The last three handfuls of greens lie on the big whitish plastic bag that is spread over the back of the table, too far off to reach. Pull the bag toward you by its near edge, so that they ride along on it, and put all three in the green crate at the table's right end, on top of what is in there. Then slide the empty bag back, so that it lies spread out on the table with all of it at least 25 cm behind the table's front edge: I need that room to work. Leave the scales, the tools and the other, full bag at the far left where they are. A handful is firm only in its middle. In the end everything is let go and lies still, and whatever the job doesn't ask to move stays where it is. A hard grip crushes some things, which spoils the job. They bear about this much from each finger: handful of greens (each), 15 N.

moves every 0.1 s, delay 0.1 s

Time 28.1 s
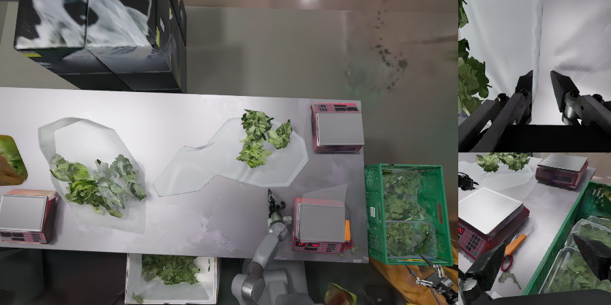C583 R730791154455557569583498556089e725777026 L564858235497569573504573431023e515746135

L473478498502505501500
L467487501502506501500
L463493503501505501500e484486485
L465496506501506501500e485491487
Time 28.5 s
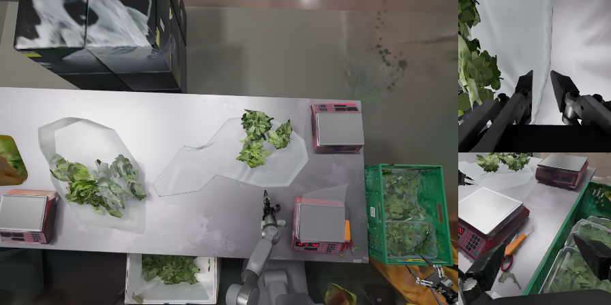C583 R730791154455557569583498556089e725777026 L553851236502567574498574433023e509740129

L463498509501506501500
L458501510500505500500
L474500508
L473499508501502501500
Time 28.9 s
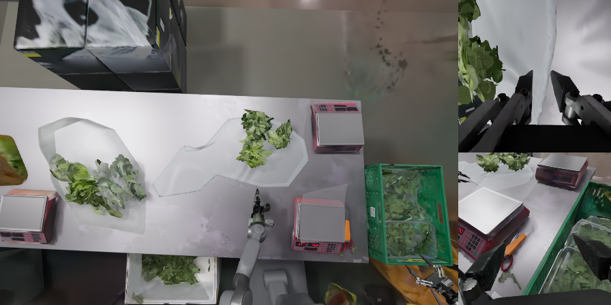C583 R730791154455557569583498556089e725777026 L540851239508566574493575434023e502738125

L472500509501505500500
L458502511501504500500
L472501508
L474503507500503501500
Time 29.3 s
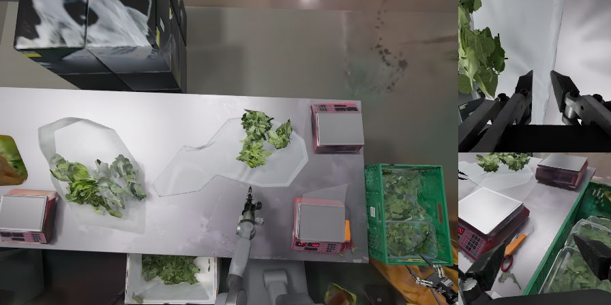C583 R730791154455557569583498556089e725777026 L529850242512565575489576436023e498740123

L472502509500506501500
L457502511500504501500
L472502507e488509497
L473502508501504500500e488512497
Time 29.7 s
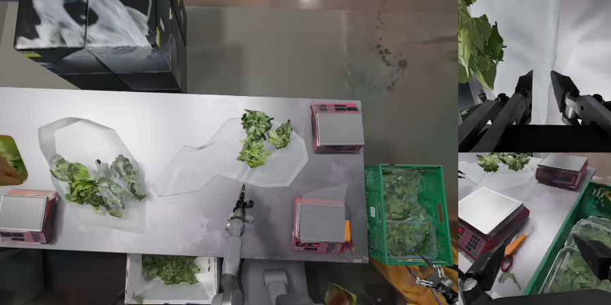C583 R730791154455557569583498556089e725777026 L518851245517565574484576437023e494743122

L472503509501508499500
L467503509501505501500
L468505508
L472507508500501500500
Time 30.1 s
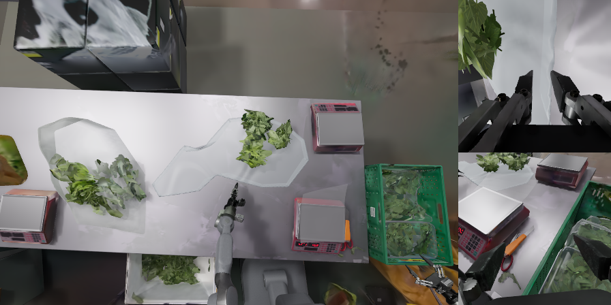C583 R730791154455557569583498556089e725777026 L510852248524564573479577439023e490747121

L477507505
L480508504500500501500
L484509504
L481510504500501500500
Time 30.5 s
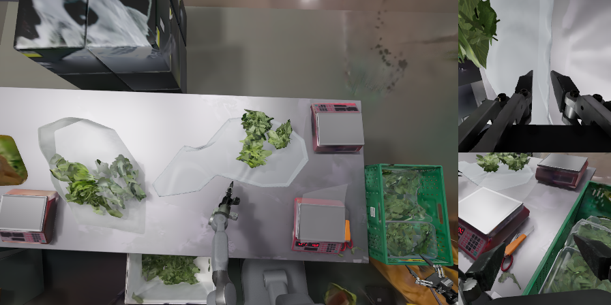C583 R730791154455557569583498556089e725777026 L502854250525564573478577439023e489751122

L486507502
L487505502
L490505502
L490506502500501501500
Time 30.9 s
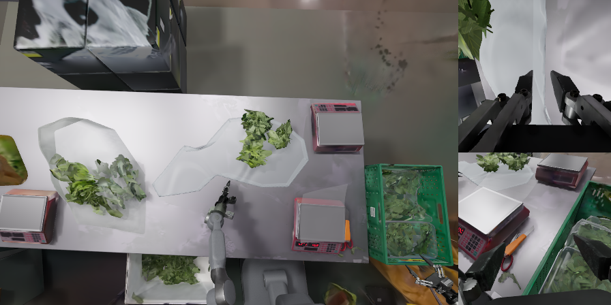C583 R730791154455557569583498556089e725777026 L497856251525564572478577440023e489755123

L492506501
L492505501
L493505501
L492505501
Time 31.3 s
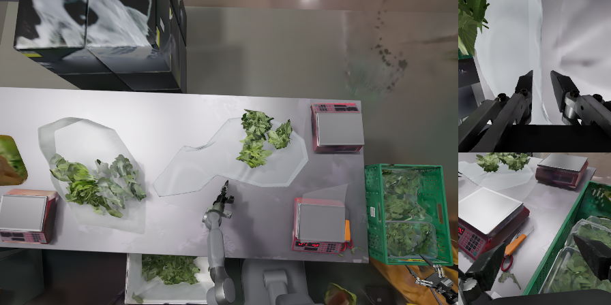C583 R730791154455557569583498556089e725777026 L495858251526564572477577440023e488757124

L495504501
L497503500e496505499
Le496504498
hold
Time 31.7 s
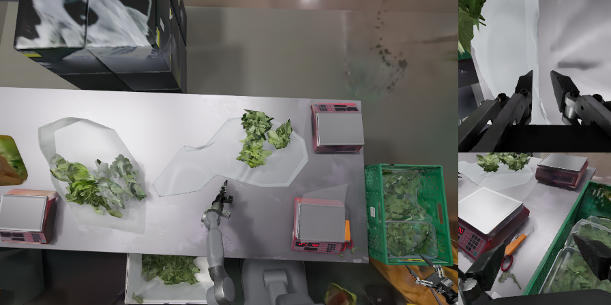C583 R730791154455557569583498556089e725777026 L494859251526564572477576440023e488758124

hold
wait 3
L500505502500501500500
L501509504499502500500
L504508506
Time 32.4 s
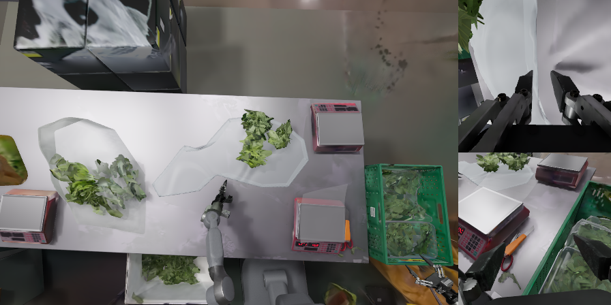C583 R730791154455557569583498556089e725777026 L493861252526565571476576439023e488760125

L504503509
L505501509
L505501507
L505501506
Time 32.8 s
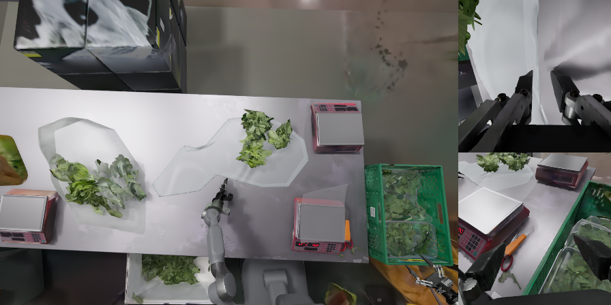C583 R730791154455557569583498556089e725777026 L494862255526565571476576440023e490763127

L504502506500500499492
L504504505500500499492e500509502
L504504504500500499487e498508501
L504503503500500499491
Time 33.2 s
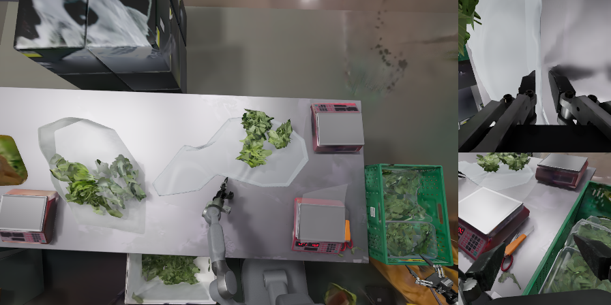C583 R730791154455557569583498556089e725777026 L495863257526565571476576440014e491765128

L503502502500500500486
L503501501500501500489
L503501501500501500490
L503501500500501500490
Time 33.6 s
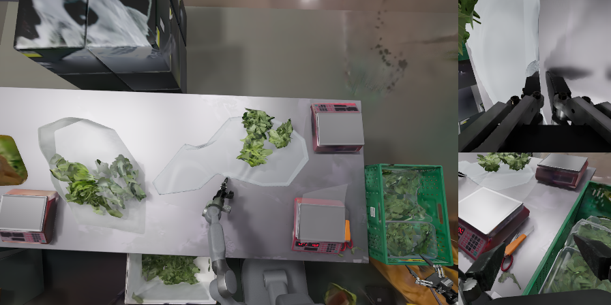C583 R730791154455557569583498556089e725777026 L495863258526565572476576440010e491766128

L503501500500500500490
L503501499
L503501499
L503501499
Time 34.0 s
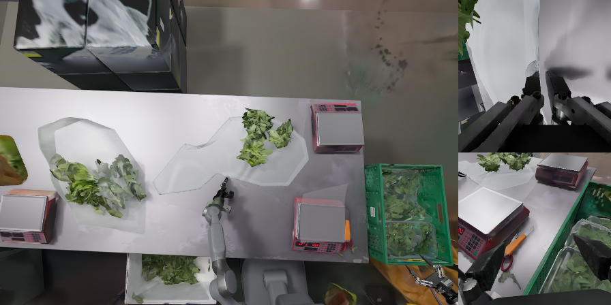C583 R730791154455557569583498556089e725777026 L495863258526564572476576440010e491766128

L503501499
L503501499
L503501499
hold
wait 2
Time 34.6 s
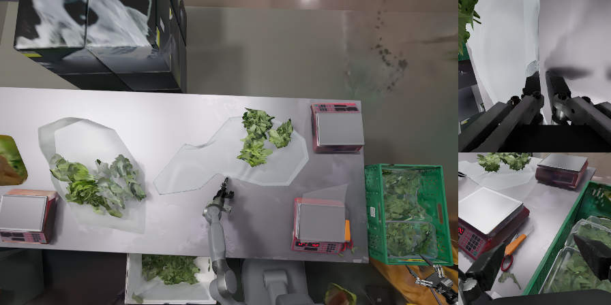C583 R730791154455557569583498556089e725777026 L496863258526564572476576440010e491765128

hold
L502499490498497500491
L504497480496494501491
L507496469496491501491
L509495465496489501491
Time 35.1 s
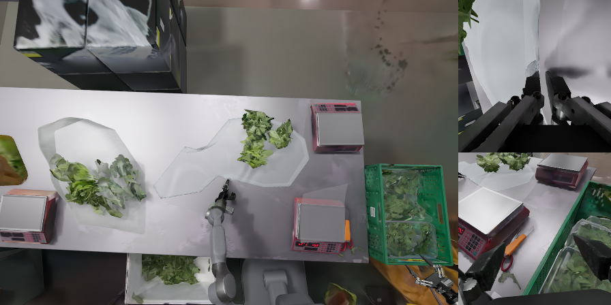C583 R730791154455557569583498556089e725777026 L497862252520567571480574436009e489759125

L515497464498489499491
L519497467499489499491
L512499479500494500491
L514498482500494500491
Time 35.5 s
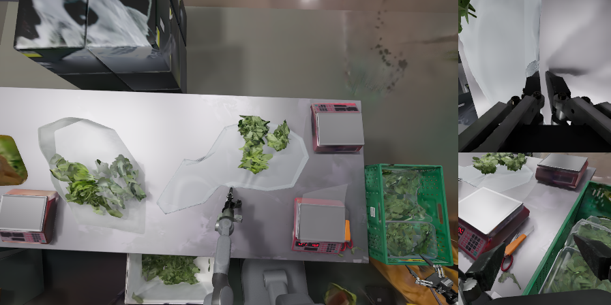C583 R730791154455557569583498556089e725777026 L504862239511569571489572431009e486750119

L514496479501490500491
L513497483500494500491
L518498483500495499491
L518496481501491500491
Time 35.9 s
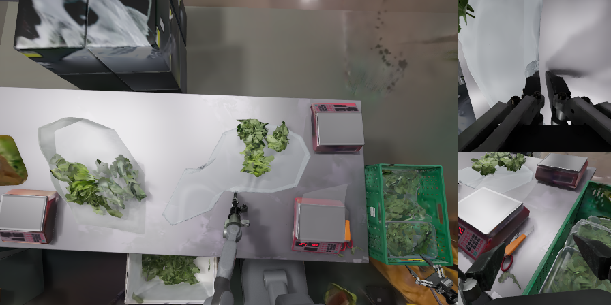C583 R730791154455557569583498556089e725777026 L509862232503569572496572431009e486747117

L516497485500494500491
L519497486500495500491
L520495484501492500491e501500501
L518497487500495500491e502499501
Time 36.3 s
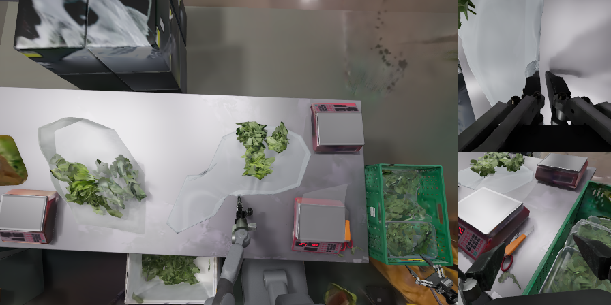C583 R730791154455557569583498556089e725777026 L517862225495569572503572431009e487746117

L520499487500495499491
L522498484501492500491
L519499487500496500491e515492509
L522500487500496500491e521489512
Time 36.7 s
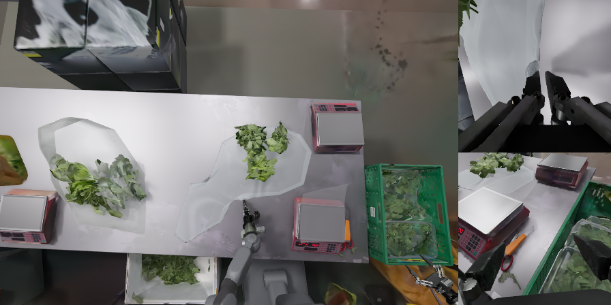C583 R730791154455557569583498556089e725777026 L526862219491570571509572431009e489746119

L520495487501493501491
L517498489500496501491
L520499488500496500491e520493511
L523498486501493500491e528492515
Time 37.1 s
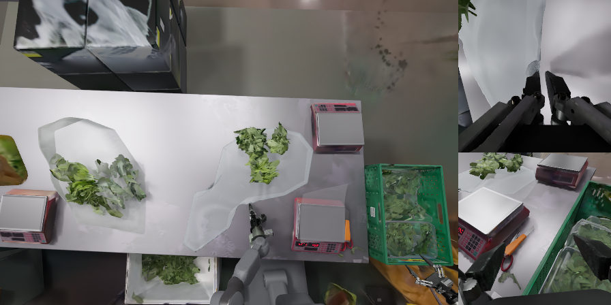C583 R730791154455557569583498556089e725777026 L533862214484569570515572432009e496744124

L519497490501496501491
L522497492501496500491
L527497489501494500491e528495513
L525498492e532488511
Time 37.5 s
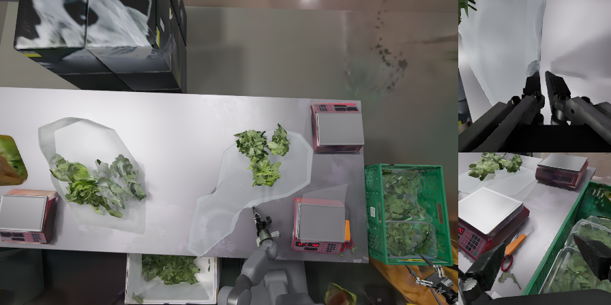C583 R730791154455557569583498556089e725777026 L540863207477570568521572433009e504743128

L523494497502499499491
L519494497502496499491
L521495495501497500491e532489507
L518495498501498500491e536484504
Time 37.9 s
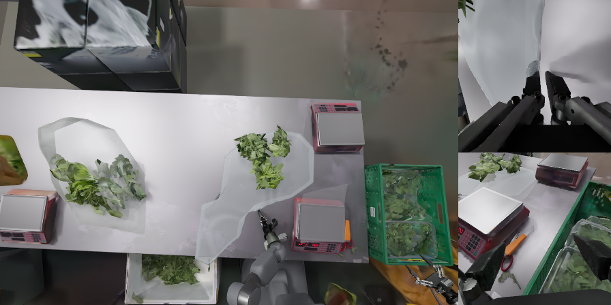C583 R730791154455557569583498556089e725777026 L548863204474570566524571434009e514740132

L514494501
L510494502502498500491
L510494502e517493501
L510495502e518492500
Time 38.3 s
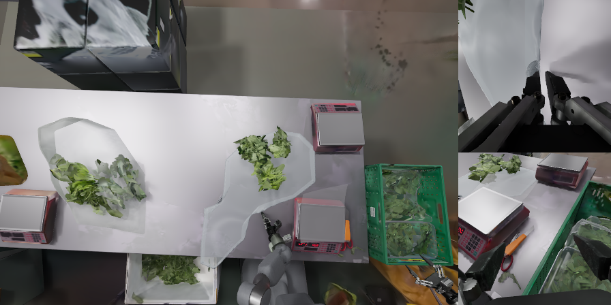C583 R730791154455557569583498556089e725777026 L552863201472570566525571434009e523737133

L509494504502499499491
L509494503
L509495503502499499491
L506495505
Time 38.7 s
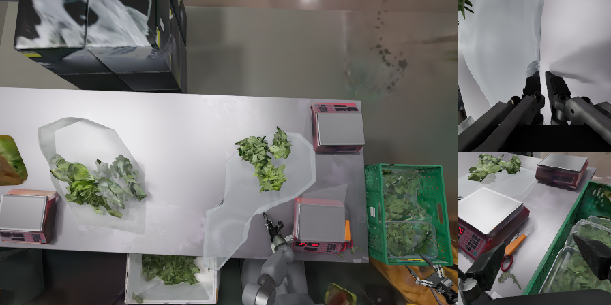C583 R730791154455557569583498556089e725777026 L554862200471570565526571435009e527736134

L504495506
L504495506
L504495506
L504495506
L503495506
L503495506
L504495506
R500501502e501500502 L504495506
R499505508500498498500e504500507 L503495506
R498511517499496495500e509501516 L503495506
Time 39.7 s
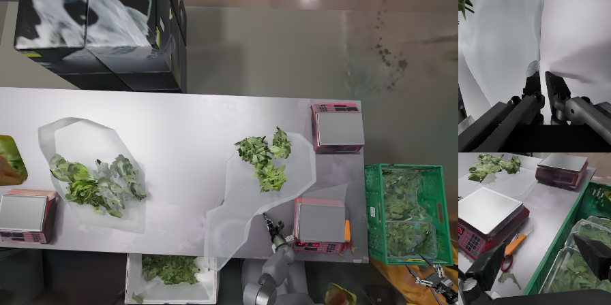C583 R730792155455558568582496557089e726777028 L555863200471570565526571435009e527736134

R497517527499494492500e513501525 L504495506
R494520535499491489500e516502534 L504495506
R491524543499489487500e518502542 L503495506
R485525550500487486500e518502549 L503495506
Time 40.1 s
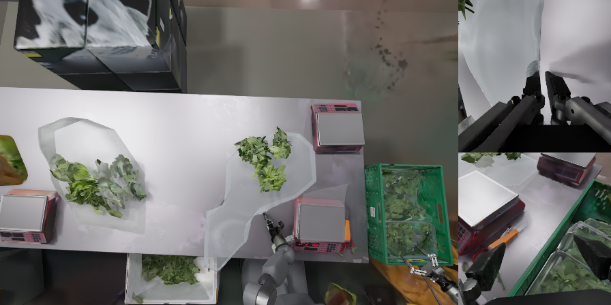C583 R729800168458566563574485566089e731777041 L555863200471570565526571435009e527736134

R481528556500485484500e516502556 L504495506
R475529562501483482500e514502564 L504495506
R467529567501481481500e509502570 L503495506
R459529569502479479500e504502575 L503495506
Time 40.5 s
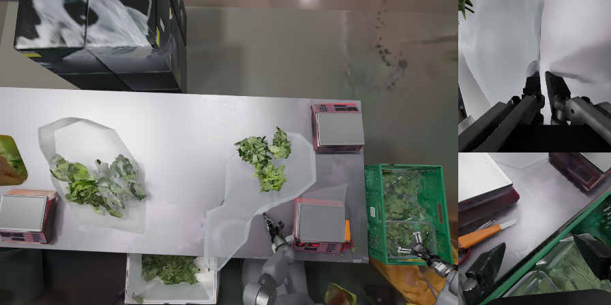C583 R722812191463576554551467580089e736778064 L555863200471570565526571435009e527736134

R450527572503476478500e497501579 L504495506
R441524572504474477500e490499582 L504495506
R434521572505474476500e482499582 L503495506
R424519569506472476500e473500581 L503495506
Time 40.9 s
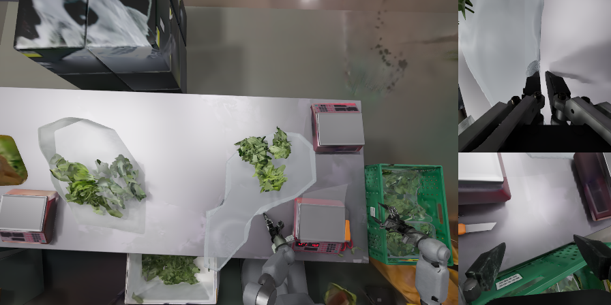C583 R702822219474584548507452587089e732778095 L555863200471570565526571435009e527736134

R414516565507470476500e465499579 L504495506
R408514559508470476500e458498576 L504495506
R401511553508470476500e451497571 L503495506
R397506545509470476500e444496565 L503495506
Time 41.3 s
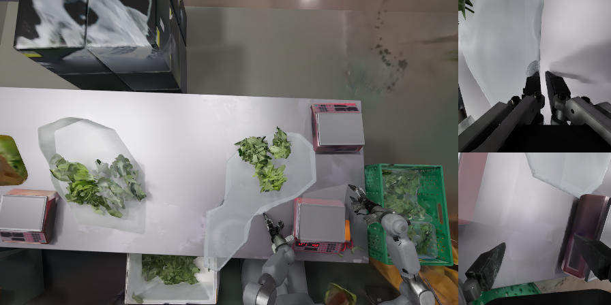C583 R669827244484585549454449573089e716777124 L555863200471570565526571435009e527736134

R393503538509470477500e440495559 L504495506
R391501529509470478500e436495551 L504495506
R393499522510471478500e435495544 L503495506
R395497514510473479500e435495536 L503495506
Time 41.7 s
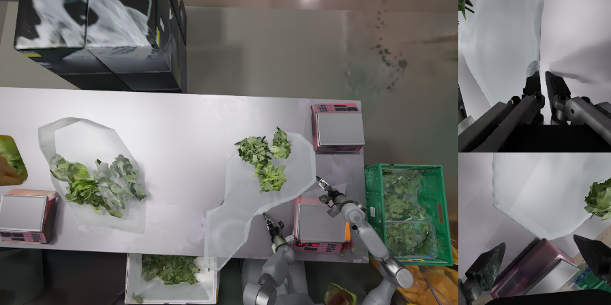C583 R628827257490582557415464538089e693776145 L555863200471570565526571435009e527736134

R400496506509475481500e437496529 L504495506
R407495500509477483500e441496522 L504495506
R416494496509480485500e446496516 L503495506
R426495493508483486500e451496511 L503495506
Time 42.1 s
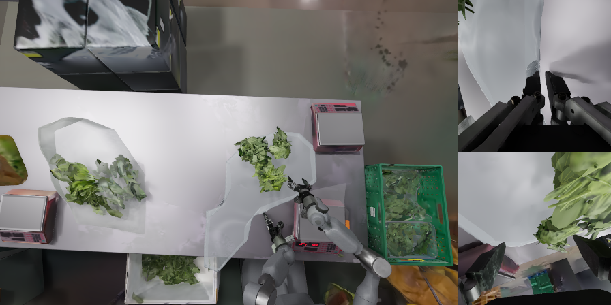C583 R591824259491576565401484504089e670774154 L555863200471570565526571435009e527736134

R437495491507485488500e457497508 L504495506
R450496492505488491500e466498505 L503495506
R464497494504492494500e475499503 L503495506
R479498496502496496500e485499501 L503495506
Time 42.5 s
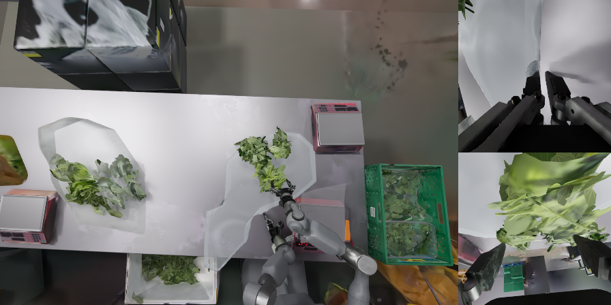C583 R570822256489571569401498486089e657773157 L555863200471570565526571435009e527736134

R492499498e493499500 L503495506
L504495506
R502499501 L504495506
L503495506
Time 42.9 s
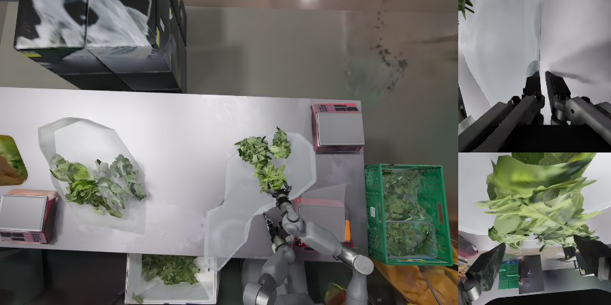C583 R568822255489571569401500485089e654773157 L555863200471570565526571435009e527736134

L503495506
L503495506
L503495506
L504495506
L504495506
R500502501 L503495506
R500505502 L503495506
R499506502 L503495506
R499507501 L503495506
R498507500 L503495506
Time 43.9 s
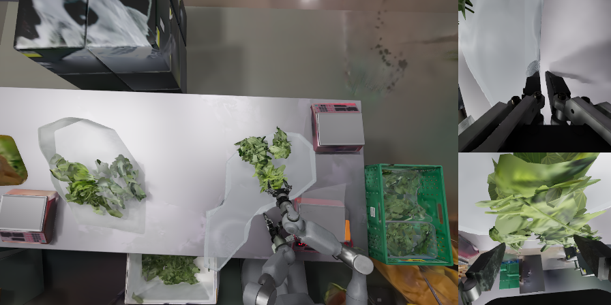C583 R568823256490571569401500485089e653773157 L555863200471570565526571435009e527736134

R498507501e500494500 L503495506
R498508501e500493500 L503495506
R500504502 L503495506
R499504501 L503495506
